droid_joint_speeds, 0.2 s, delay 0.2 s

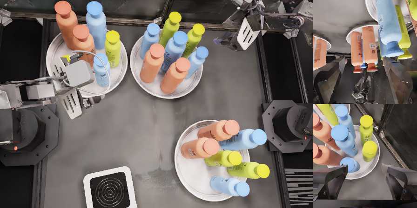R joints -34 -8 10 -1 54 0, 251 -123 254, 31 46 -83, 83 -56 0, 65. L joints 8 -55 59 25 38 -24, 102 237 210, 33 -70 -64, 93 37 8, 65. Camera -109 192 846, 23 -18 -96, -5 -98 17

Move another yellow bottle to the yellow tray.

[-0.01, 0.00, 0.00, 0.01, 0.00, -0.01, 0.01, 0.57, -0.25, -0.11, -0.25, 0.31, 0.19, 0.00]
